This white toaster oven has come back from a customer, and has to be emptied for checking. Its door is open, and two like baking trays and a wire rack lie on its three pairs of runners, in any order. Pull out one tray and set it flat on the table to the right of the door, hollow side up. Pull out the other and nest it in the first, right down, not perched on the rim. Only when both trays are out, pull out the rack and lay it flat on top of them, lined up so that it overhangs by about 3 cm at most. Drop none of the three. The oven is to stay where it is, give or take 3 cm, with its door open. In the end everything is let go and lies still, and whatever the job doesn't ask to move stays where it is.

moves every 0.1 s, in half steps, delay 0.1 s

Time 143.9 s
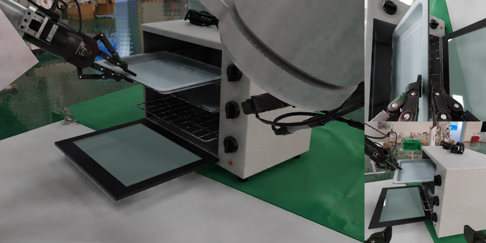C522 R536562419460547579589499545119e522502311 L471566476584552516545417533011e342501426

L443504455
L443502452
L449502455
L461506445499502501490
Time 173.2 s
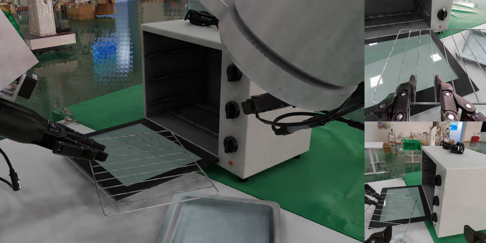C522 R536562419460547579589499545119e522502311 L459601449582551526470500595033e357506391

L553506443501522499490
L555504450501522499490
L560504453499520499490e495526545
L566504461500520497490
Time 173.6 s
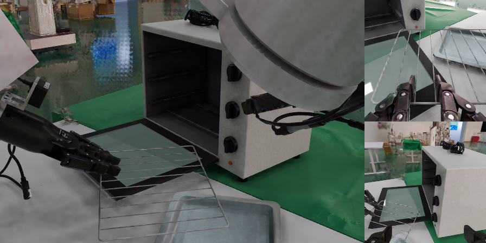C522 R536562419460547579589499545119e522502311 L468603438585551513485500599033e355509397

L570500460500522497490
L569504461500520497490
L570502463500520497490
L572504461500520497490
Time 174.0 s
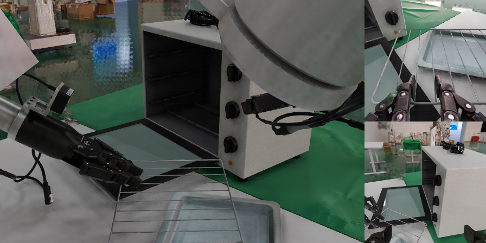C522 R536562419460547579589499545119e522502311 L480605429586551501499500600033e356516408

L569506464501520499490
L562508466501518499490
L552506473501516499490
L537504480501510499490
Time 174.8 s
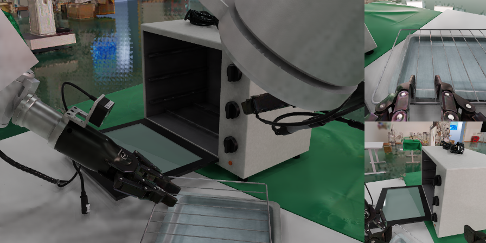C522 R536562419460547579589499545119e522502311 L498609419585551486516500599033e365527423

L517504494500504500490
L514504491
L516502496501504499490
L513504496
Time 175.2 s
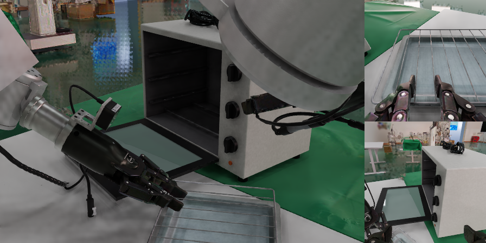C522 R536562419460547579589499545119e522502311 L500611418585551484518500598033e368528425

L514502494
L510500496
L506498497
L503496500
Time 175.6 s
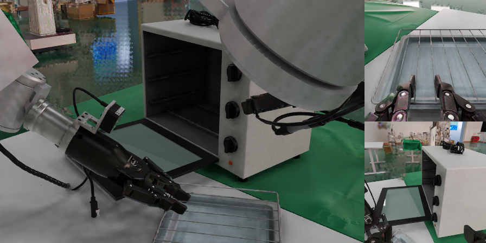C522 R536562419460547579589499545119e522502311 L502611417585551484519499598033e369529425

L503496500
hold
L503496500
L503496503
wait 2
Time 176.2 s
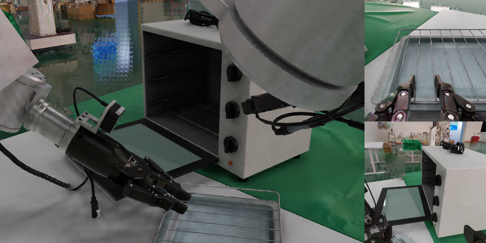C522 R536562419460547579589499545119e522502311 L502611417585551484519500598033e369529425

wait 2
L501508499
L503514497
L500522497
L500522500
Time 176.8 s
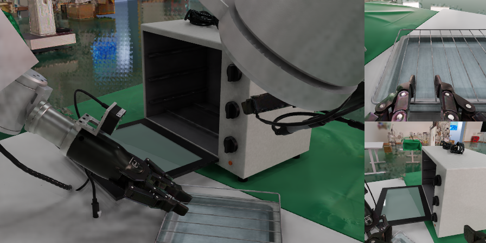C522 R536562419460547579589499545119e522502311 L503612417585550484519499598033e370530424

L499518501
L499512501
L500506500500502500515
L500504500500502500515
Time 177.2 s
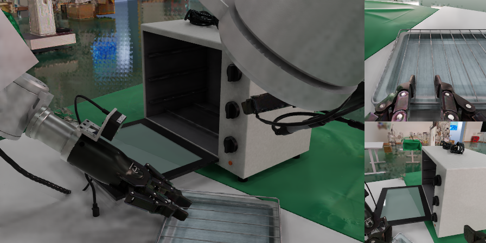C522 R536562419460547579589499545119e522502311 L503615417585550484519499598033e372531422

L500502500500500500513
L496504499500500503505
L496504499
hold
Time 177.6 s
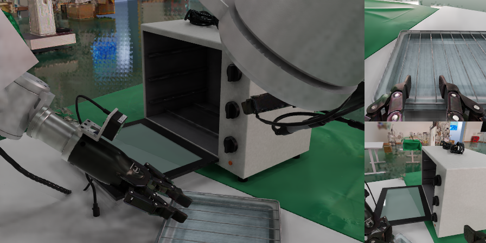C522 R536562419460547579589499545119e522502311 L503615417584551483519500598046e372531422

hold
L496494501
L492488500
L476466504
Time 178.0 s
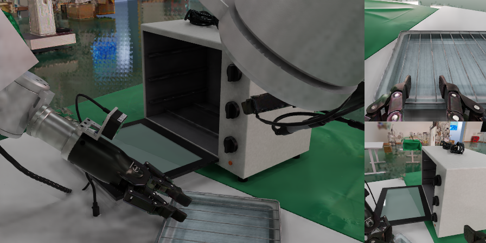C522 R536562419460547579589499545119e522502311 L502614417584551483520500598046e371530424

L462450505
L449432506
L441422503
L435420506
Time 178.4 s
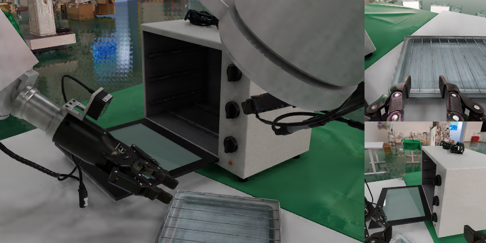C522 R536562419460547579589499545119e522502311 L494604419584551484519500598046e361523430

L435420506
L462452505
L487482499e486484494
Le499500490
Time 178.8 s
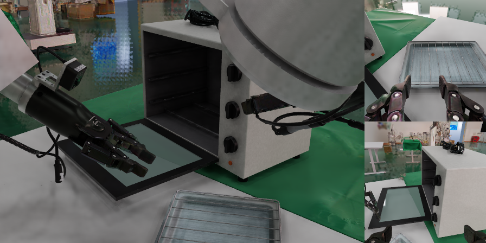C522 R536562419460547579589499545119e522502311 L485593420584551483520499598046e350513435

hold
hold
hold
hold
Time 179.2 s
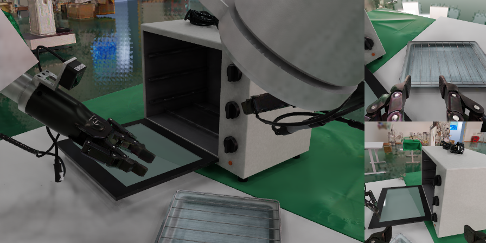C522 R536562419460547579589499545119e522502311 L485592421584551483520499598046e350513434

hold
hold
hold
hold
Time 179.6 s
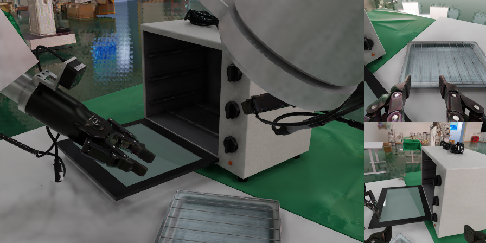C522 R536562419460547579589499545119e522502311 L485592420584551483520500598046e350513434

hold
hold
hold
hold
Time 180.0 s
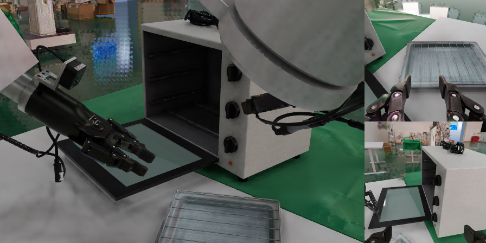C522 R536562419460547579589499545119e522502311 L485592420584551483520500598046e350513434

hold
hold
hold
hold
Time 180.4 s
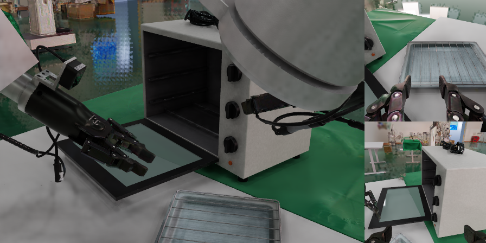C522 R536562419460547579589499545119e522502311 L485592420584551483520500598046e350513434

done
